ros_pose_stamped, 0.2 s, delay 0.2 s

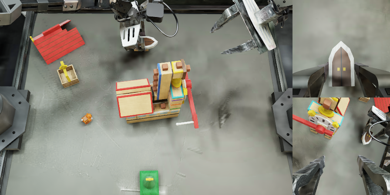R 139 -170 236, -2 60 -80, 84 45 31, 53. L 253 26 58, 0 -43 -90, -100 -1 1, 43. Camera -267 12 839, 38 0 -92, 1 -100 0
right_pose: {position: {x: 0.1385, y: -0.1697, z: 0.2358}, orientation: {x: -0.448, y: -0.836, z: -0.273, w: 0.161}}
right_gripper: {position: 0.0535}
left_pose: {position: {x: 0.2529, y: 0.0258, z: 0.0581}, orientation: {x: 0.693, y: -0.686, z: 0.155, w: 0.158}}
left_gripper: {position: 0.0434}

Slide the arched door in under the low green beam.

right_pose: {position: {x: 0.1564, y: -0.1625, z: 0.2415}, orientation: {x: -0.510, y: -0.794, z: -0.282, w: 0.174}}
right_gripper: {position: 0.0543}
left_pose: {position: {x: 0.2528, y: 0.0084, z: 0.0515}, orientation: {x: 0.692, y: -0.684, z: 0.166, w: 0.162}}
left_gripper: {position: 0.0000}
